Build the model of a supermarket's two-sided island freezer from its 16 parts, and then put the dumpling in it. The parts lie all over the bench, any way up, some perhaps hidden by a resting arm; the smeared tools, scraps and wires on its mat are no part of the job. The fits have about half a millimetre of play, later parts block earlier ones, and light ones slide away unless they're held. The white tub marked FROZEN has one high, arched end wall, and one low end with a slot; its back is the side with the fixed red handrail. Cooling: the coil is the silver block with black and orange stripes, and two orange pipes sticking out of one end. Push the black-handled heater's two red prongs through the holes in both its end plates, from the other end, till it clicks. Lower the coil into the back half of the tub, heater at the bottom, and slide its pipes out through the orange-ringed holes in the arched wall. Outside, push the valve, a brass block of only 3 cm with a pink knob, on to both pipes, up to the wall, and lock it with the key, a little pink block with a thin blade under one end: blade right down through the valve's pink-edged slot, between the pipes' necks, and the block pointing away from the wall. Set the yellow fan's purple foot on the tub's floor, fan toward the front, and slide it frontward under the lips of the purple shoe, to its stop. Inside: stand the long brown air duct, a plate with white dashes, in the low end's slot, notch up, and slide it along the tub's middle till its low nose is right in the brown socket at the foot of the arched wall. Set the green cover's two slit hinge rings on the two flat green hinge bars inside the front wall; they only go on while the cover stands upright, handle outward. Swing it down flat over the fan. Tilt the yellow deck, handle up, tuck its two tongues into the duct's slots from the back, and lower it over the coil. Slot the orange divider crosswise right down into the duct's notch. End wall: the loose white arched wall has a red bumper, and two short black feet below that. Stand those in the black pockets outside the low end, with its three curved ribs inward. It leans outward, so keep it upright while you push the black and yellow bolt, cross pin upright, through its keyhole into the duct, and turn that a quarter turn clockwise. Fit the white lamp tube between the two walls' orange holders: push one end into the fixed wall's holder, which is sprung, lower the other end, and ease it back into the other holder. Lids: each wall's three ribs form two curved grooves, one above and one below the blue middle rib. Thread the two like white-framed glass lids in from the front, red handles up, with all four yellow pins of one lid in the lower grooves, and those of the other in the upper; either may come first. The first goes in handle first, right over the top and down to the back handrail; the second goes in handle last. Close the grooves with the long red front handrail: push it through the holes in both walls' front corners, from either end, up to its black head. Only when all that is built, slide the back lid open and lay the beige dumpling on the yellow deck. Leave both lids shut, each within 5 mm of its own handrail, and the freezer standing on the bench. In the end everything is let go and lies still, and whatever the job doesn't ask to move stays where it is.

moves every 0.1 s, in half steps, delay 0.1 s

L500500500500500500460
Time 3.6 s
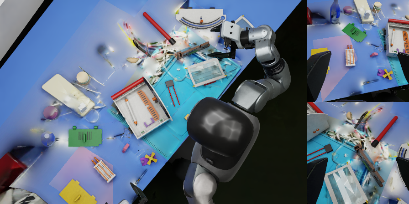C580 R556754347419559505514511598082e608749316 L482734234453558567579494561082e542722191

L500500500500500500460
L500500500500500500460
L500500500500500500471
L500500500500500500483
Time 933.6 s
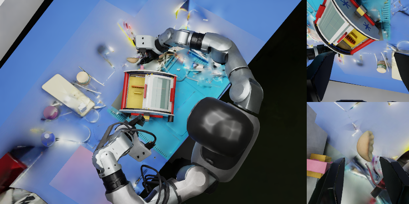C580 R496793348434571477494525597040e561741339 L490750280510591540422532446073e492708225

R498496501
R497496499
R496496498
R497496502
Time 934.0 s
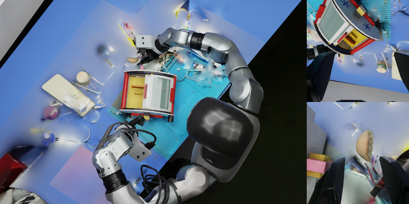C580 R496793349434571477494525597040e561741339 L490750280510591540422532446073e492708225

R497496502
R498496501
R497496499
R496496501
R497496502
R498496504
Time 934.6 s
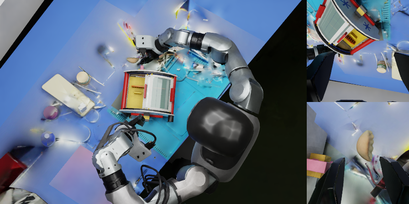C580 R496794349434571477494525597040e561741339 L490750280510591540422532446073e492708225

R497496499
R496496501
R492502503507498503500
R487510506511498502500
R483512507513498506500
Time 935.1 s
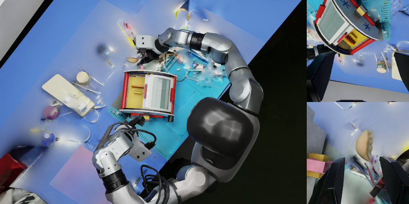C580 R496794349434571478493524597040e561741339 L490750280510591540422532446073e492708225

R486512507512500504500
R486508507509500503500
R489512502
R489508502
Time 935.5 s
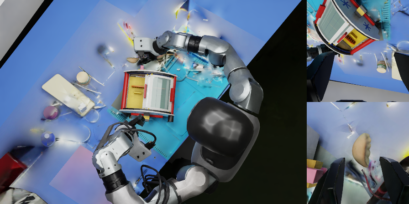C580 R494797349433572482493518598040e559743338 L490750280510591540422532446073e492708225

R489504502
R489504502504498502500
R490504499
R490502499
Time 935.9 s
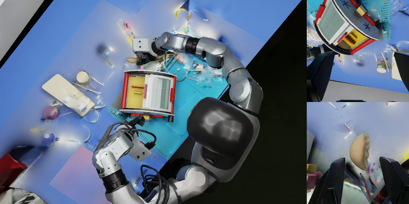C580 R493799350433572483493517598040e557743336 L490750280510591540422532446073e492708225

R490502499
R490502499
R490502499
R492502498
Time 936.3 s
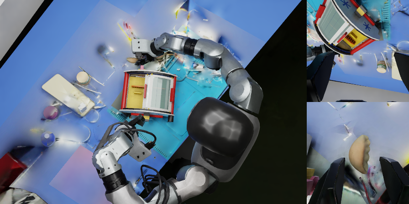C580 R492800350432572483493516598040e555744335 L490750280510591540422532446073e492708225

R491504497
R491504497
R490504499
R492506498
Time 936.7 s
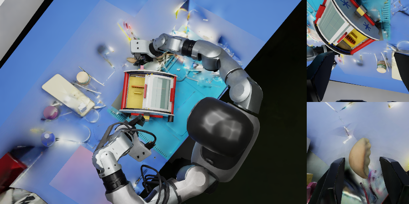C580 R490800349432571483493516598040e554744334 L490750280510591540422532446073e492708225

R494508499
R499506498
R503506498
R504506495
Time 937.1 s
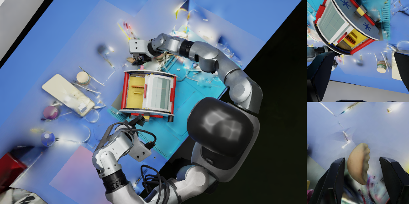C580 R489800350431570483492516598040e552744333 L490750280510591540422532446073e492708225

R504506495
R503506498
R504506499
R504506499
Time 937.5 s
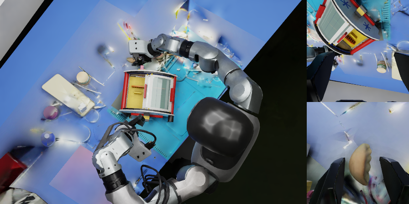C580 R489800349431570483492516598040e552744333 L490750280510591540422532446073e492708225

R504506499
R504506499
R504506499
R503506498
R503506498
R503506498
R503506498501500497460
R503506498501500497460
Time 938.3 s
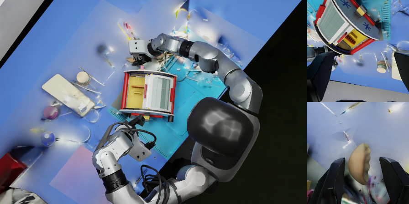C580 R489801350431570483492516598033e552744333 L490750280510591540422532446073e492708225

R502504496501500497476
R506508494499498496483
R506508494498498497483
R506508494498498497484
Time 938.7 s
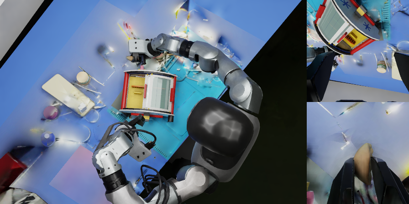C580 R488800350431570484492515599018e552744333 L490750280510591540422532446073e492708225

R508496497
R507486500499500498490
R504478499
R500470500
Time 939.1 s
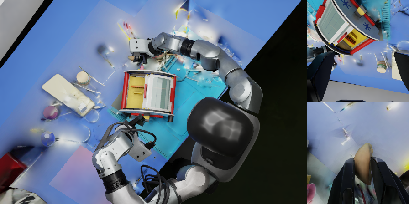C580 R490799350433572484492515599017e553744335 L490750280510591540422532446073e492708225

R501466502
R503472501
R503472501
R503468501
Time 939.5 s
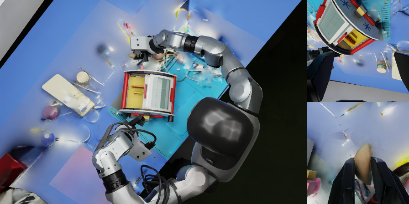C580 R491795351433572484492515599017e556742337 L490750280510591540422532446073e492708225

R501472502
R499484498
R496492498
R496492501
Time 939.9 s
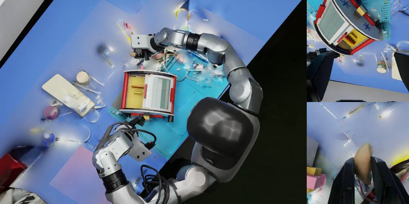C580 R492792351433572483491515599017e558740338 L490750280510591540422532446073e492708225

R497492502
R497492502
R497492502
R497492502
R496492501
R497492502
R497492502
R497492502
R497492502
R497492502
R497482495496498501490
R498472489495494496490
R498466482494492494490
R497466481494492492490
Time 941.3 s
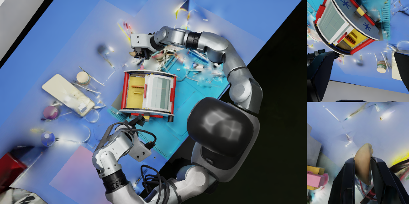C580 R492789351434573482491516598017e558739339 L490750280510591540422532446073e492708225

R500468478493492490490
R500468478493490490490
R501474483496492493490
R499478481496494493490
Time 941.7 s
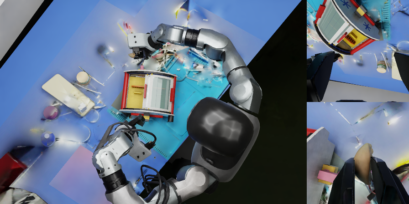C580 R492784348439576476486520597017e556735340 L490750280510591540422532446073e492708225

R497476478497494495490
R497472473497494495490
R498472472495494496490
R498472472496494493490
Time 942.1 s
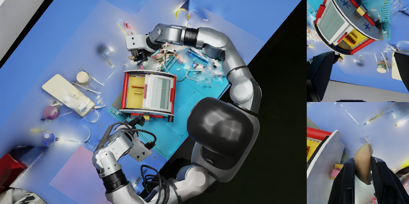C580 R492780344444578473484522596017e555732340 L490750280510591540422532446073e492708225

R497472473497494495490
R497472473496494493490
R497480478495494496490
R497482478498496497490
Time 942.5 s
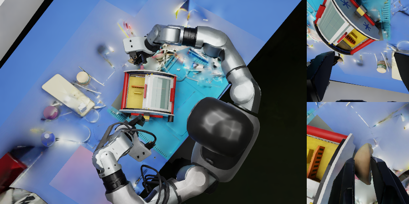C580 R492777340447580470482524595017e554730340 L490750280510591540422532446073e492708225

R497482471498494497490
R494478466497494495490
R493476464497494495490
R493478464497494495490
